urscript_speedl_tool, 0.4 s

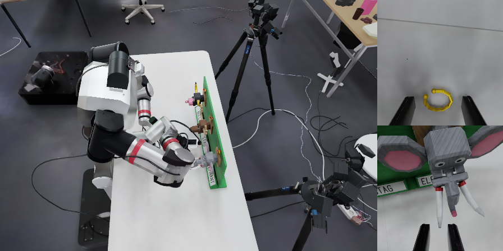R -13 1073 568, 51 86 -7, -9 -3 -100, 20. L -227 1266 642, -1 100 0, 97 1 22, 57. Camera 1285, 0 82 57, 100 0 0

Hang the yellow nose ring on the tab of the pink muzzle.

speedl(in_tool([0.000, 0.000, 0.000, 0.00, 0.00, 0.00]), a=5) # right
rq_move(195) # right
speedl(in_tool([-0.001, -0.001, 0.008, 0.00, 0.00, 0.00]), a=5) # left
rq_move(89) # left
